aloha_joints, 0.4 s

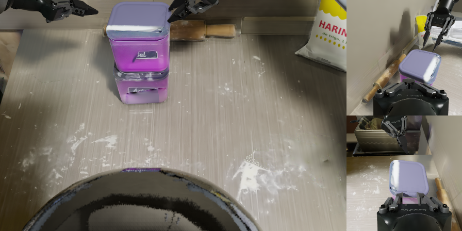R joints -134 -74 87 47 80 -15 -70, 648 13 244, 4 69 -72, 100 -5 1, 33. L joints 122 42 -72 -72 -91 15 50, 651 168 245, 37 -73 -58, -89 -46 1, 0. Camera -24 -19 845, 58 3 -82, 2 -100 -2
[2.132, 0.732, -1.262, -1.253, -1.594, 0.266, 0.880, 0.00, -2.337, -1.295, 1.519, 0.815, 1.393, -0.257, -1.224, 0.32]

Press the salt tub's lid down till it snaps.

[2.118, 0.728, -1.258, -1.239, -1.588, 0.276, 0.899, 0.00, -2.348, -1.375, 1.541, 0.778, 1.417, -0.294, -1.188, 0.32]
